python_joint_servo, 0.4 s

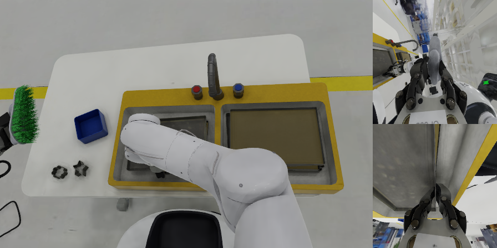R joints -36 -87 -6 -55 139 27 -61, 382 6 41, 0 0 -100, -100 -3 0, 2. L joints 106 -31 -80 -93 -62 -38 -48, 398 276 379, 59 -77 23, -23 11 97, 22. Camera 145 -211 867, 42 17 -89, 4 -98 -17
right.servo_j([-0.620, -1.517, -0.113, -0.957, 2.421, 0.463, -1.070])
right.gripper.move(0.002)
left.servo_j([1.849, -0.546, -1.390, -1.618, -1.089, -0.672, -0.830])
left.gripper.move(0.022)

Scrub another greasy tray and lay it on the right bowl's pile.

right.servo_j([-0.554, -1.418, -0.065, -1.186, 2.494, 0.425, -1.202])
right.gripper.move(0.000)
left.gripper.move(0.000)
